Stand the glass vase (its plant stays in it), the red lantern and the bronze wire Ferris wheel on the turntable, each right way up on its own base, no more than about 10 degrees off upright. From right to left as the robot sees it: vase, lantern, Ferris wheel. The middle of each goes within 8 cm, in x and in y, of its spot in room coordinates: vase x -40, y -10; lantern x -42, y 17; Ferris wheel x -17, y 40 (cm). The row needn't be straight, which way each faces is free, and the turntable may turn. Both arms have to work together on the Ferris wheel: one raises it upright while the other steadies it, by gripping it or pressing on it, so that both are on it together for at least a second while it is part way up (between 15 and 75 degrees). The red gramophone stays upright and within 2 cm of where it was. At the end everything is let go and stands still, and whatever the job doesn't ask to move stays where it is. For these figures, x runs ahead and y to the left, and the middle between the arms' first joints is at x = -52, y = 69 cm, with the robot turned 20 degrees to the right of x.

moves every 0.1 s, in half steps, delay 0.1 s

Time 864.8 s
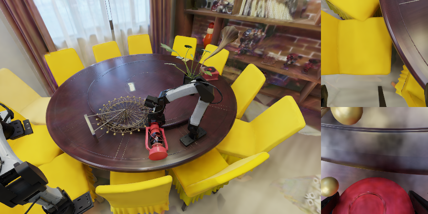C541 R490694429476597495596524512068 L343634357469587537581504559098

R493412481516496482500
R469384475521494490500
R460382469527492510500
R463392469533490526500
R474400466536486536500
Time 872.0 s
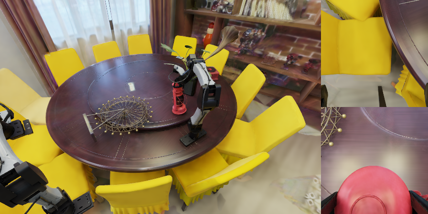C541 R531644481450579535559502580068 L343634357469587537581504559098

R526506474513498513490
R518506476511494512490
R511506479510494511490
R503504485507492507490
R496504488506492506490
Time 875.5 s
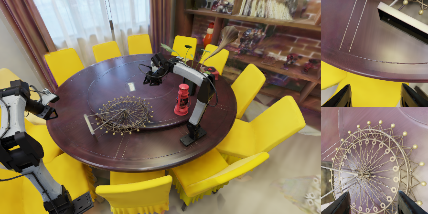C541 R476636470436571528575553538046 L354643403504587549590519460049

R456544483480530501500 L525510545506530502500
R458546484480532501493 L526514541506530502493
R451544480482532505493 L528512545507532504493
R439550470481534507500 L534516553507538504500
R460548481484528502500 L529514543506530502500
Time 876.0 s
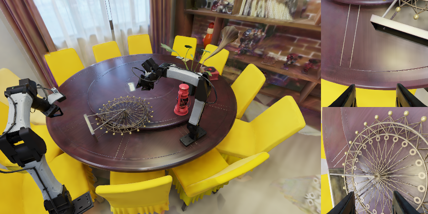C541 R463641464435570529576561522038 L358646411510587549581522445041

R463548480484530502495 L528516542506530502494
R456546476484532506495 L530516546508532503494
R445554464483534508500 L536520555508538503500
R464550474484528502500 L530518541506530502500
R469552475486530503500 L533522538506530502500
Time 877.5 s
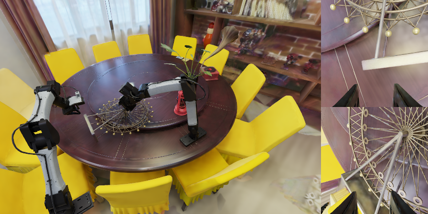C541 R434661441435567535562574474034 L370663432526587543542530414036

R490542482494518501500 L530518524506520499500
R492538487496516502500 L527516520504518498500
R495534490497514501500 L523512520504516498500
R497532491498512499500 L522510517505514496500
R497532491498512499500 L522512514502514497500
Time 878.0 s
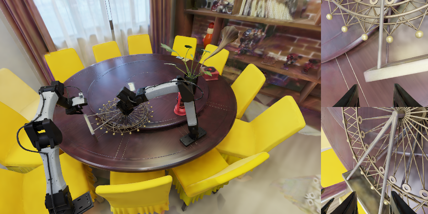C541 R431665437435566536557575466034 L373666435528586542534532411036

R495530490500512500500 L523512513502514497500
R495528490500510500500 L522514514502514497500
R497524493500508500500 L521512511502510497500
R501522498501508498500 L519508508503508495500
R503520502502506497500 L517504506502506494500
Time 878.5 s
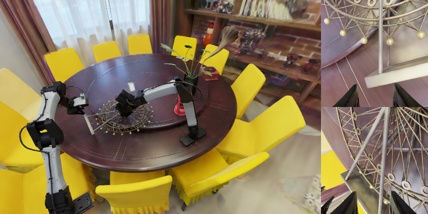C541 R429667435435566537555575463034 L374667437529586542530533411036

R504520501502506497500 L516506501499506494500
R503520499503504495500 L516504501499506494500
R504520501503504495500 L515504503501506496500
R503518499 L514504504501506496500
R504512501 L509504504
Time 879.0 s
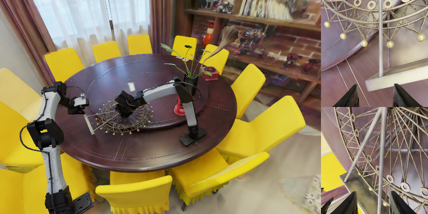C541 R429668435436566538555575463034 L375667437531586542529533410036

R502506501 L505504503
hold
hold
hold
hold
hold
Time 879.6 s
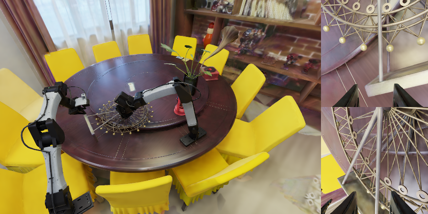C541 R430669436437566540555575463034 L376668437533585541528533410036

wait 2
R494510506 L506512502497500501500
R488520511499502502500 L511524505494500498500
R481532519 L518544509489500498500
R481540526497502501500 L518556512488500497500
R486530522 L513544509489498498500
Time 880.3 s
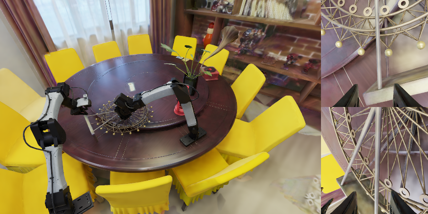C541 R427673436436566540554575462034 L379672438534586538526530408036

R487526523 L510534511494496498500
R482520520 L507526512
R484516518 L505524510
R482512517 L507532500493496500500
R481500514 L506528499493496500500
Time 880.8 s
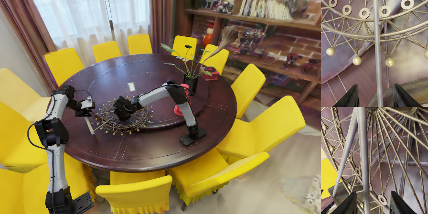C541 R425680439438567540554574461034 L381677441535586537526529408036

R480496513 L504530501493496500500
R480488513 L501532498493494500500
R479486515498500506500 L500536500491494499500
R476486515498500506500 L501538498491494499500
R473488516498498506500 L503534499493496500500
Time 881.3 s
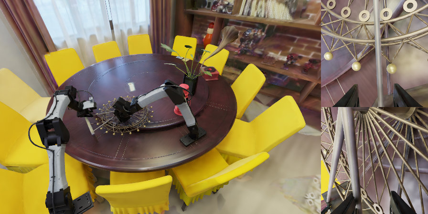C541 R424683440439568540555573461034 L383680442535586537526529408036

R477484514498498506500 L502530497493496500500
R481480511498498506500 L499526494492496502500
R483476508500498507466 L496524495492496502465
R483476508500498507466 L494522494493496500465
R494492506497496501490 L492520497494494501489
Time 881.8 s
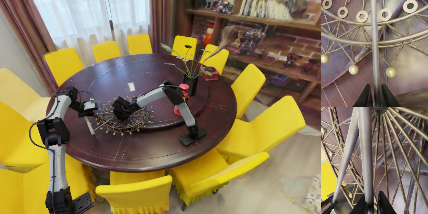C541 R421682442437566541552575460009 L384681442536586536526527407009

R496496502498496499494 L491518499496496502494
R496494502498496499494 L492518497496496502494
R496494499498496499494 L492516497496496502494
R494494498 L492516497496496502494
R494494498 L492516497496496502494
R497494498 L492516497
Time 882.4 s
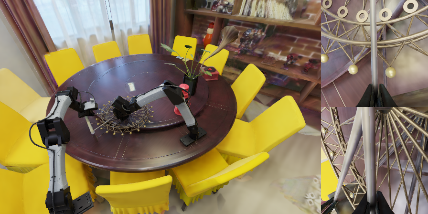C541 R421682442437566541553575460007 L384681442536586536527527408007

R497494498 L492518497
R497494498 L492518497
R497494498 L492516497
R497494501 L492516497
R497494501 L493516496
R499496502 L493516496
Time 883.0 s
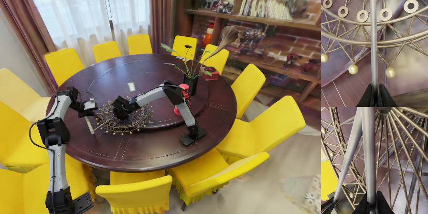C541 R421682443437567540553574460007 L384681442536586536527527408007

R499496502 L493518496
R500496500 L493516496
R498496499 L493516496
L493518496
R498496499 L493516496
L493516496
L493516496
L495516497
L493516496
L493516496
L493516496
L493516496
R495478497506500494494 L490506493498498499494
R491458492510498488494 L486496488502498494494
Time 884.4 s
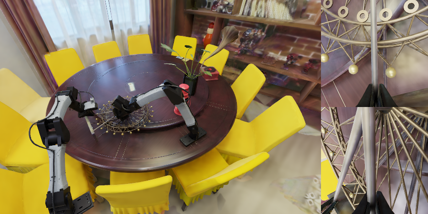C541 R421682443438567540554574460007 L384682442536586536528527408007

R501428496516496482494 L498476489504494491494
R510402499524492482494 L509452489507492490494
R519372508530488484494 L522424493511486490494
R520346518538482486494 L524396499515482491494
R508358517537484498494 L511396502518484498494
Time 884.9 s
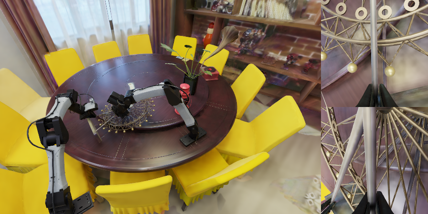C541 R425675442453580538570560461007 L389682441545582535535520408007

R506352523540480497494 L513390506521480497494
R519348522540476493494 L526392505520478491494
R526340526544472488494 L539396506520476487494
R523342527548468486494 L539398509521472485494
R520358525550464485494 L539418506518470483494
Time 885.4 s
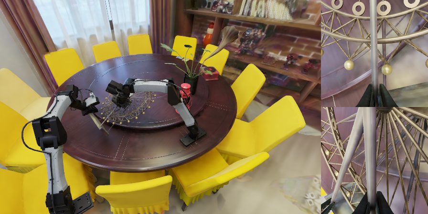C541 R430658448459580543581554477007 L395670444546574549547526416007

R517376521550460485494 L540438505516470482494
R515392517551458483494 L543454504515470481494
R516396513554456480494 L547462505513470480494
R514398507556456479494 L549464506513470480494
R515396503558454481494 L549464506513472480494
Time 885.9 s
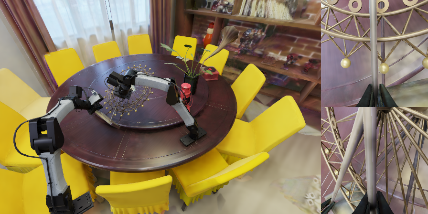C541 R434649454463578551590544499007 L402667447545563563563528427007

R516398498557454482494 L551462507516474479494
R518396495557454482494 L551456509520476480494
R524396489558454485494 L554452512524478482494
R531394482556456487494 L562446512526482481494
R536392478555458488494 L562438514531486485494
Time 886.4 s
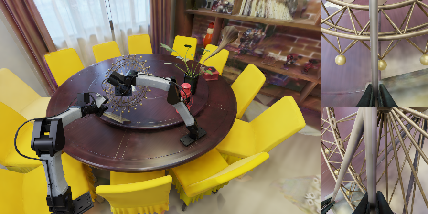C541 R435648460464571561593524527007 L409673452538554575578525443007

R536392474556460491494 L561436516532488487494
R534402470554462490494 L557442518531492489494
R535414465555466488494 L556454520531494489494
R533434464554470487494 L556470524530496491494
R531454463550472485494 L553488525529498492494
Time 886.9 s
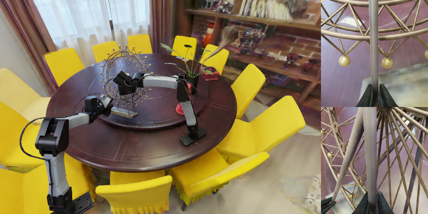C541 R440642462457553573588504548007 L417671458532536588587527458007

R528470461548474486494 L549498524526498493494
R526476460545474486494 L544500524525498498494
R527476458542476487494 L539498521527498499494
R526474457540478490494 L537490520528496501494
R525472454537480491494 L532484516527496503494
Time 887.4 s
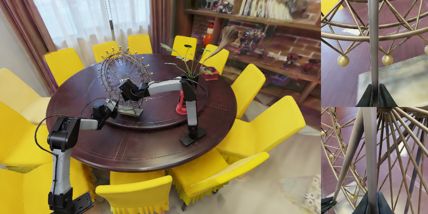C541 R443648462455540580583486554007 L423679463530524592590526464007

R523470453536480492494 L529480514526496505494
R520482458527484496494 L521492511523498505494
R515492462516486498494 L513498509519498508494
R512486467508490503494 L508492505513500509494
R510486470503490507494 L499490504512498510494
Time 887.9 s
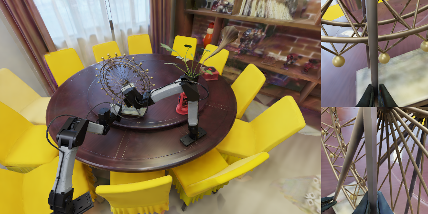C541 R445654460453531582578471556007 L428686464529517594591526467007

R507488474501490510494 L497492505510498511494
R508494477498492511494 L497498505507498512494
R509498479495492508494 L498504503505498510494
R509504479493492507494 L498510503503498509494
R509508482492492509494 L498514503501498510494
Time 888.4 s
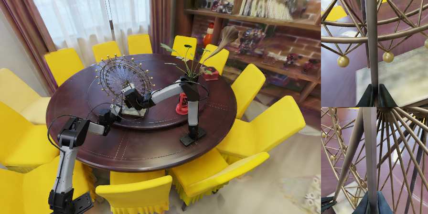C541 R446655459452529583578471556007 L428687465529515595591528468007

R509510482492492509494 L498516503501498510494
R508514484490492508494 L498520503499498509494
R507518486488494507494 L498526503497498508494
R506518487488494507494 L498528503496498507494
R504518486488492507494 L498526503496498507494
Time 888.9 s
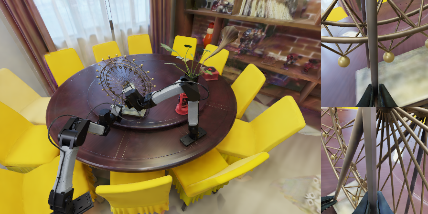C541 R446655459451529582578472556007 L428687465528515595590530468007

R504516486488492507494 L499526502496500507494
R504516486490492505494 L499526502494500506494
R504514486490492505494 L500526500495500504494
R504514486490492505494 L500524500495500504494
R503512485492492505494 L500524500495500504494
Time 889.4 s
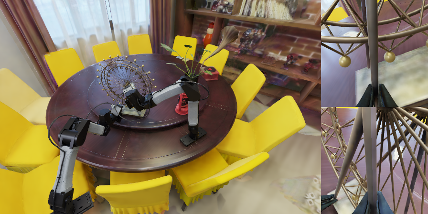C541 R447656460451530582578474556007 L427687465528515595590532469007

R500508486493494503494 L500524500
R499508487495496504494 L497522501
R496508488495496504494 L497522501
R496508488496496502494 L497522501
R496508488496496502494 L494522501
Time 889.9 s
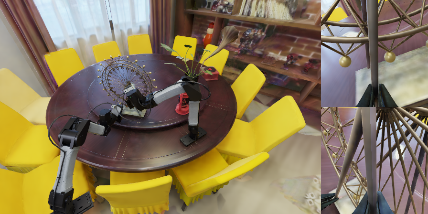C541 R448656459450530581578475558007 L428687465528515595589532468007

R493508488496496502494 L494522501
R493508488 L494522501
R496504499497498501494 L496512495497498501494
R497498508499500502494 L498500492
R497498508 L498500492
R497500508 L498502492
R496500507499500502536 L497502491
R497500505499500502536 L498500492
R502498511502504501522 L498500492
R514492523504512501500 L498500492
R516492527504514501500 L498502492
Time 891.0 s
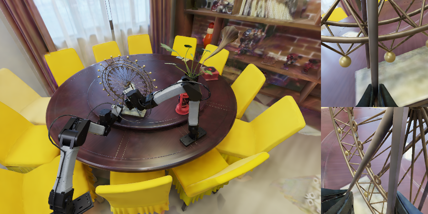C541 R445657457444533576573477564041 L428687465528515595589532468007

R514492523504514501500 L498502492
R516496523504512501500 L497502493
R516500520504510501500 L494500494
R512502515503506499500 L496502495
R511506509 L496502495
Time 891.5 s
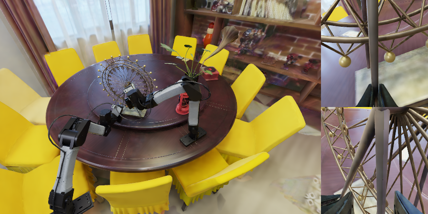C541 R446657459447531579576477561041 L428687464527516595590531469007

R518500490 L496502495
R526494474 L496502495
R541482455 L495502497
R546474437 L497502498
R548466433 L497500498500502500536
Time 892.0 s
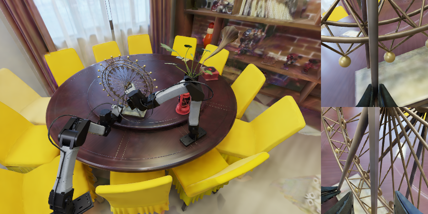C541 R451656455448532579575474560041 L428687464527516595590531469007

R548462438501506506500 L497502498500502500536
R545458441500506507500 L497492501503502499522
R543450445499506509500 L499472509508502498500
R527452465498508513500 L500474507508502498500
R508456484498508518500 L502474508508502498500
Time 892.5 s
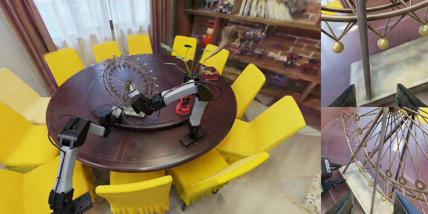C541 R461650441448533579573470561042 L429691463528520594589531467042

R501468498498506513500 L495474492507500500500
R499478497499504509500 L489476476
R499480497500502507500 L482478450
R499478497500502507500 L476472434
R498482496500502507500 L475458436
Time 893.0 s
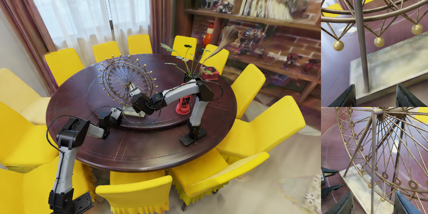C541 R461648441449532580576474559042 L428690457529518594589531466042

R498486496 L473454446
R501494498 L473458456
L477472473
L481476478
L481478478
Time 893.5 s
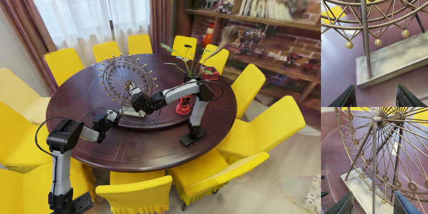C541 R461646440448530580577476559042 L426685448530517594589532466042

L481474478
L480472482
L480474482
L480480482
L480482482
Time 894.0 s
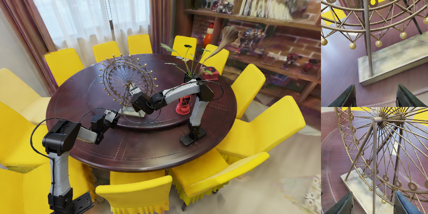C541 R461646440448530580577476559042 L424682444530517594589532466042

L484482485
L486484488
L486488493
L487492494
L487494494
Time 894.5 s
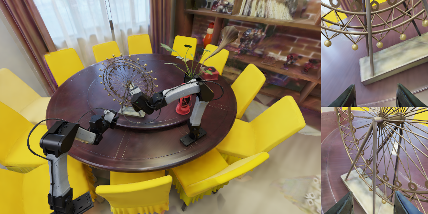C541 R461646440448530580577476559042 L424680443530517594589532466042

L486492496
L486492496
L488492497
L494496498
hold
hold
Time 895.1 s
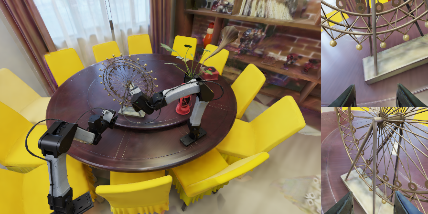C541 R461646440448530580577476559042 L422679443529516594589532468042

hold
hold
hold
hold
hold
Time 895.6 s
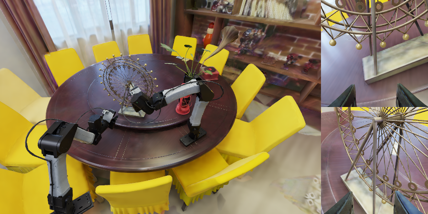C541 R461646440448530580577476559042 L422679443529516594589532467042

hold
hold
hold
hold
hold
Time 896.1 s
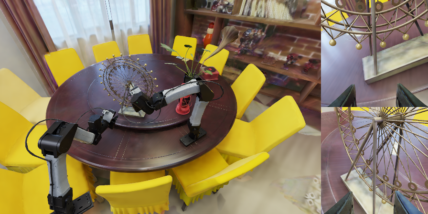C541 R461646440448530580577476559042 L422679443529516594589532467042

done
